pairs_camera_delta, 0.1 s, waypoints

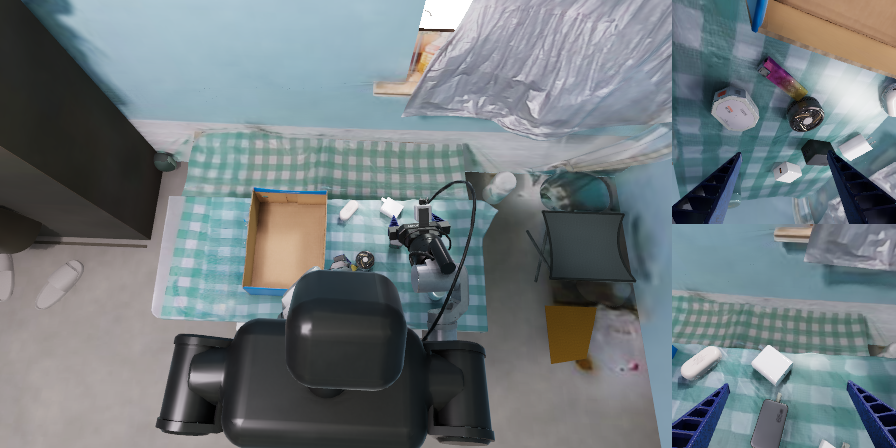R 221 -24 1242, -10 -58 81, 99 -10 5, 103. L 50 154 1233, 24 1 97, -30 -95 8, 78. Camera 1341, 0 -31 -95

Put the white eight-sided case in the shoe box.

L: position x=+13 y=+22 z=+8 rotation rx=-4.2 ry=+0.0 rz=-7.2 grip=-1
